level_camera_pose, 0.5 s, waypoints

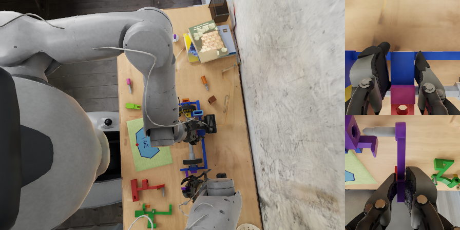R 62 862 -128, -32 95 -2, 11 1 -99, 9. L 120 867 89, 64 77 6, 10 -1 -99, 26. Camera 949, 0 98 19, 100 0 0
R515716218468595498511501401009 L530717272564577506510499401026

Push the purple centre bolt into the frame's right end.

R515716220468595498511501401000 L530717272565576506510500401000
